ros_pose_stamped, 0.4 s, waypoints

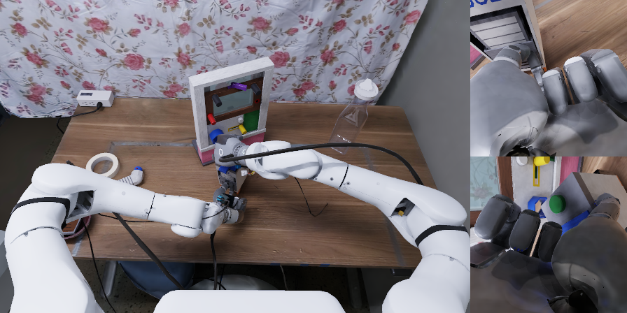R 564 8 182, 58 -30 -75, -48 -88 -2, 70, tips -48 -129 235, -47 -216 236, -13 -144 135, 8 -147 132, 29 -154 129. L 518 20 83, 94 -34 -2, -19 -46 -87, 0, tips -51 161 218, -53 167 220, -25 147 126, -5 153 128, 13 161 121. Camera -9 17 968, 59 -1 -81, 1 -100 2
right_pose: {position: {x: 0.5638, y: 0.0078, z: 0.1819}, orientation: {x: 0.907, y: -0.234, z: 0.341, w: 0.079}}
right_gripper: {position: 0.0695}
right_thumb: {thumb_x: -0.0484, thumb_y: -0.1294, thumb_z: 0.2350}
right_index: {index_x: -0.0473, index_y: -0.2165, index_z: 0.2356}
right_middle: {middle_x: -0.0127, middle_y: -0.1435, middle_z: 0.1346}
right_ring: {ring_x: 0.0078, ring_y: -0.1470, ring_z: 0.1317}
right_little: {little_x: 0.0286, little_y: -0.1537, little_z: 0.1289}
left_pose: {position: {x: 0.5184, y: 0.0204, z: 0.0831}, orientation: {x: -0.548, y: 0.460, z: -0.656, w: 0.240}}
left_gripper: {position: 0.0000}
left_thumb: {thumb_x: -0.0508, thumb_y: 0.1615, thumb_z: 0.2181}
left_index: {index_x: -0.0533, index_y: 0.1669, index_z: 0.2195}
left_middle: {middle_x: -0.0249, middle_y: 0.1473, middle_z: 0.1260}
left_ring: {ring_x: -0.0051, ring_y: 0.1535, ring_z: 0.1281}
left_little: {little_x: 0.0128, little_y: 0.1608, little_z: 0.1205}

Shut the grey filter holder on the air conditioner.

right_pose: {position: {x: 0.5617, y: 0.0082, z: 0.1797}, orientation: {x: 0.908, y: -0.232, z: 0.339, w: 0.081}}
right_gripper: {position: 0.0269}
right_thumb: {thumb_x: -0.0486, thumb_y: -0.1290, thumb_z: 0.2350}
right_index: {index_x: -0.0470, index_y: -0.2156, index_z: 0.2357}
right_middle: {middle_x: -0.0127, middle_y: -0.1436, middle_z: 0.1345}
left_pose: {position: {x: 0.4937, y: 0.0322, z: 0.0850}, orientation: {x: -0.547, y: 0.459, z: -0.657, w: 0.241}}
